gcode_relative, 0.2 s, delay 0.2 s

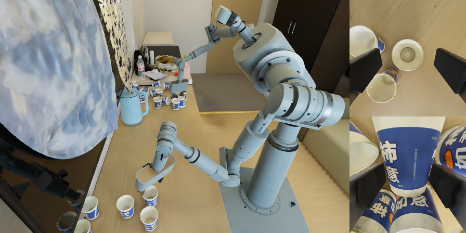R 446 -508 30, 12 -5 -99, -77 -63 -6, 66. L 436 385 130, 27 -22 -94, -64 -77 0, 83. Camera 265 859 813, 12 -82 -57, -99 -14 0

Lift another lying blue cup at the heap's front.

T1 G91 G1 X0.3 Y-0.5 Z-0.4 A0.0 B-0.1 C0.1 S54.4
T2 G91 G1 X0.0 Y0.0 Z0.0 A0.0 B0.0 C0.0 S83.2
